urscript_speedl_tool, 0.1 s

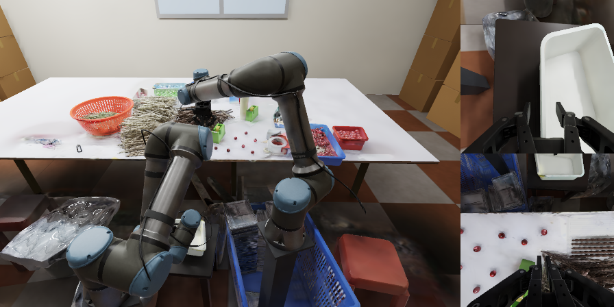R -139 656 1177, 0 100 0, -100 0 2, 10. L -246 1034 706, -31 92 22, 16 -18 97, 50. Camera 782, 0 57 82, 100 0 0

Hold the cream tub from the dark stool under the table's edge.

speedl(in_tool([0.000, 0.000, 0.000, 0.00, 0.00, 0.00]), a=5) # right
rq_move(225) # right
speedl(in_tool([0.000, 0.000, 0.000, 0.00, 0.00, 0.00]), a=5) # left
rq_move(109) # left
